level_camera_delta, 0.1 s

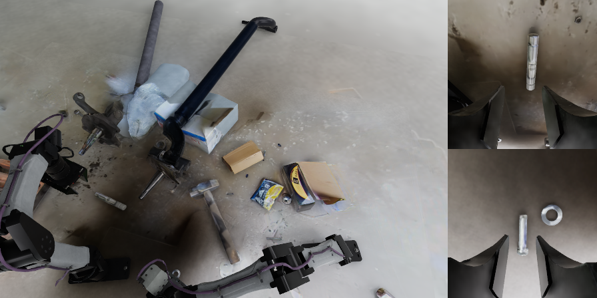R -183 901 34, -50 77 39, 60 -1 80, 34. L -521 789 349, -24 97 9, 39 2 92, 46. Camera 945, -1 85 53, 100 1 0

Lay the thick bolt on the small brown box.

R502501501500500499499 L500500500500500500501
